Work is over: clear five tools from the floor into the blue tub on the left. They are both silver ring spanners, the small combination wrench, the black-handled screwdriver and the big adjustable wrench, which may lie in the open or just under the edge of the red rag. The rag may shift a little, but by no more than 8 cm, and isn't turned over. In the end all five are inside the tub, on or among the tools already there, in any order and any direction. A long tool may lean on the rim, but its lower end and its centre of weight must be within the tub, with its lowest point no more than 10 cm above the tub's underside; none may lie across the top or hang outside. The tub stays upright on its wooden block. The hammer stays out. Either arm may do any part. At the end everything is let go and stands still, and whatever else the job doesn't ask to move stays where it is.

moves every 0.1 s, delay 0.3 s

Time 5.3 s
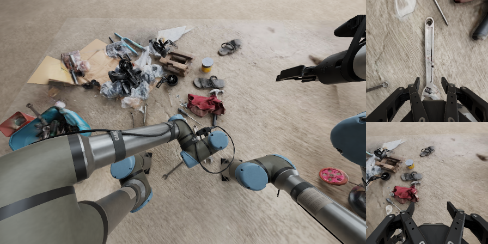C573 R598585316504587549600500493087 L531681259500600501594500534062

L501505499
L501510499
L500516499
L500518499
L500516500
L500513500
L500508500500500500475
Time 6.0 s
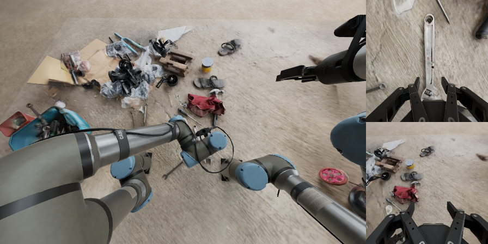C573 R598585316504587549600500493087 L531685259500600501594500534062

L500507500500500500475
L500504500500500500476
L500504499500500500493
L500501500500500500463
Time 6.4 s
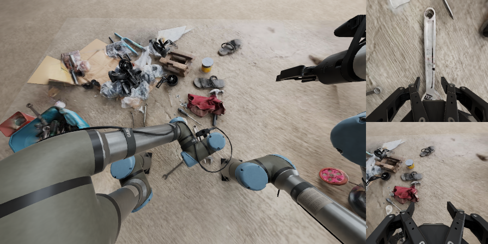C573 R598585316504587549600500493087 L531688259500600501594500534044

L500500500500500500463
L500498500499500500463
L500497500500500500475
L500491500500499500474
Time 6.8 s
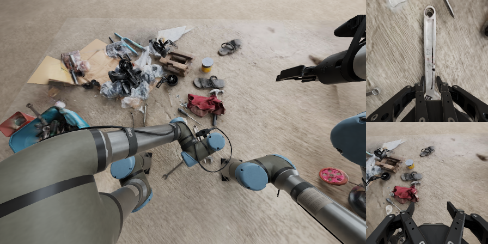C573 R598585316504587549600500493087 L531689259500600501594500534025

L501485501500500500474
L501476500
L502471501
L501472501
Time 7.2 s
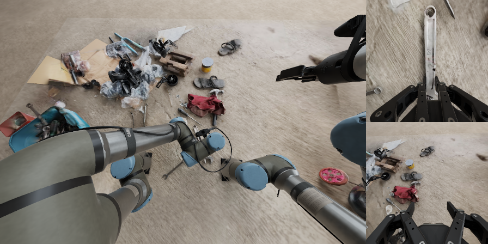C573 R598585316504587549600500493087 L531687259499600500594501535025

L502477501
L501488501
L501494501
hold
